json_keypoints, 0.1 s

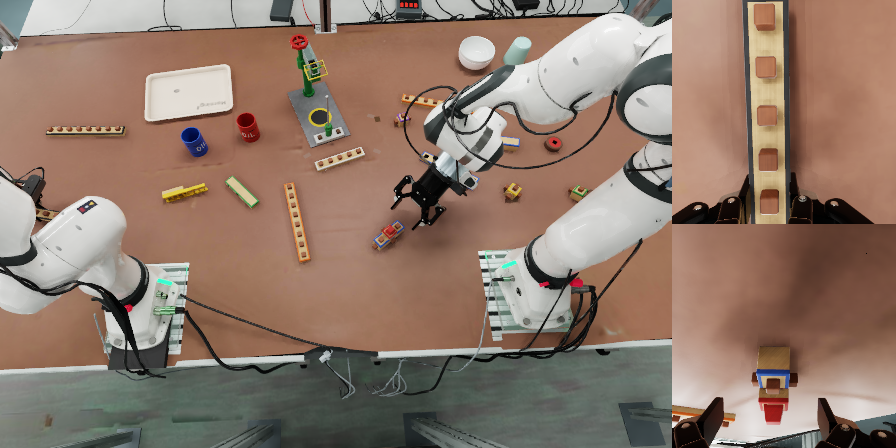R 159 -191 64, -43 56 -70, -80 -61 0, 80. L 257 883 17, 1 7 -100, -98 21 0, 32. Camera -257 11 1030, 39 -1 -92, -5 -100 -1
{"right": {"points": [210.7, -258.9, 147.9, 198.8, -160.7, 63.5, 119.0, -221.5, 63.7]}, "left": {"points": [255.3, 875.1, 136.8, 231.1, 888.9, 17.2, 282.1, 877.7, 16.9]}}

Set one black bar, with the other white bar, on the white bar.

{"right": {"points": [211.2, -259.0, 147.8, 198.7, -161.0, 63.4, 119.5, -221.5, 63.7]}, "left": {"points": [255.6, 874.2, 155.2, 247.1, 884.6, 35.5, 266.6, 880.3, 35.5]}}
